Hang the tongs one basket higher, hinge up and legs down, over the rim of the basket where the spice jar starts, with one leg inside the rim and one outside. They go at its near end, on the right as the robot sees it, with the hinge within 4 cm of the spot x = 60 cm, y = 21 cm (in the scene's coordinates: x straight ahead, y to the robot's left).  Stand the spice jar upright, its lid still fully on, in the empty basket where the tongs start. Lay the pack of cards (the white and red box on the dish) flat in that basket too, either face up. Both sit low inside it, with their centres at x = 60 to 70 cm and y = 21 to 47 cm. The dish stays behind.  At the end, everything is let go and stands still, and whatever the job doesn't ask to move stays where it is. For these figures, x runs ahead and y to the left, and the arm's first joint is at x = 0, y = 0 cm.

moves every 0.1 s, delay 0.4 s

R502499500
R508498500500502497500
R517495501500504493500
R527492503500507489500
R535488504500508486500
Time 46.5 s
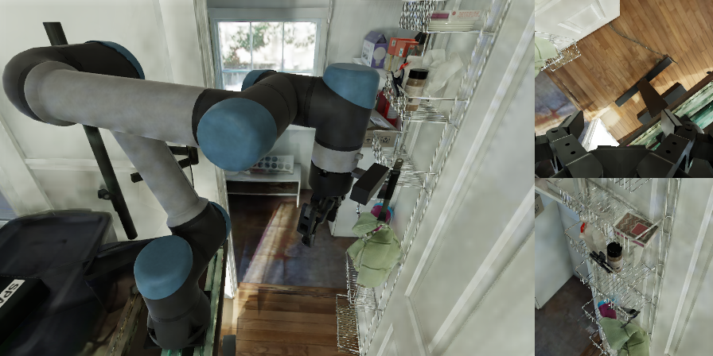C533 R524596346496600501437498422085

R542483506501510483500
R548478508502510481500
R552472511504511478500
R555466513505511476500
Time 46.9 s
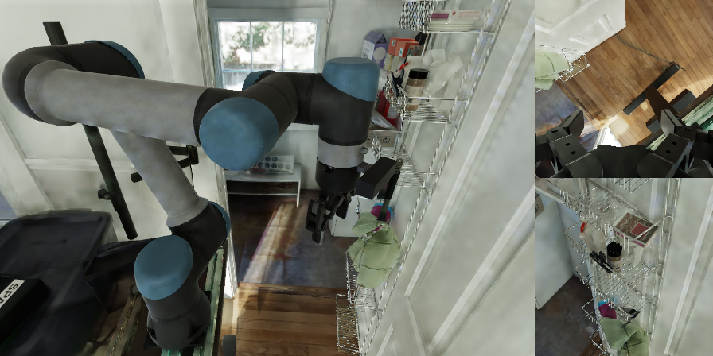C533 R533593346508600500432506427085

R555460516507512474500
R554454520509511474500
R551448524512510473500
R547443528514508472500
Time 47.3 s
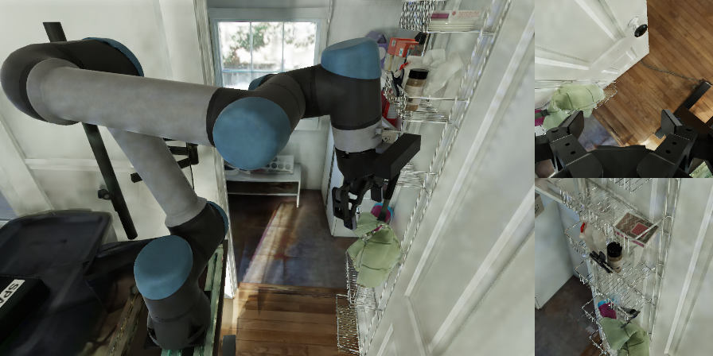C533 R551583349535594501427528437085

R540440531515506472500
R533437533516504473500
R526435535517502474500
R519436536518499475500
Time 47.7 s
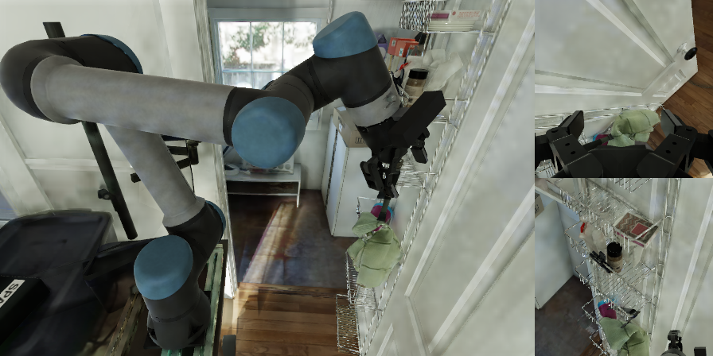C533 R571564357565576505435559452085

R511438537518497476500
R504442536517496478500
R498446535517495480500
R493451533515493483500
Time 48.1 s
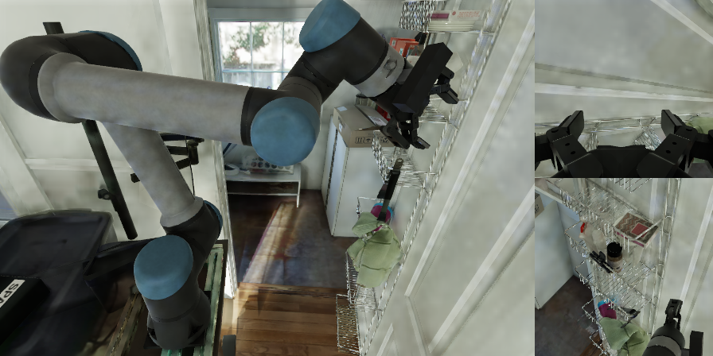C533 R581541369587547515459586469085

R489457530514492485500
R488463527512493487500
R488471523510493489500
R489477519508494491500
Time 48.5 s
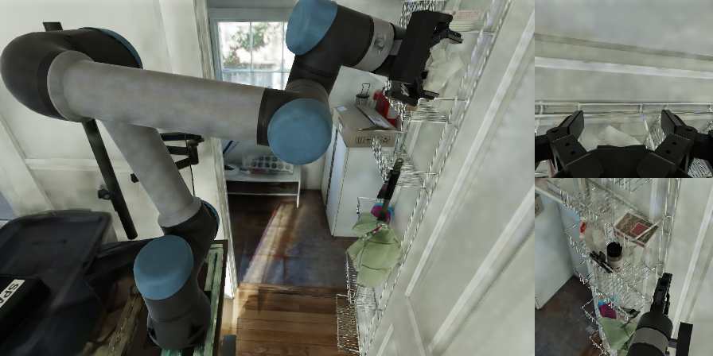C533 R581520381595518527486598487085

R491485514506495494500
R494491509504497496500
R498498504
R500501502
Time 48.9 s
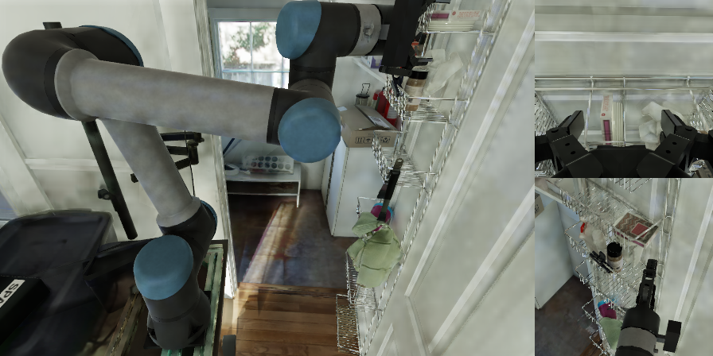C533 R577507390593499537502600499085

R501503501
R501502501
R501502500
R501502500
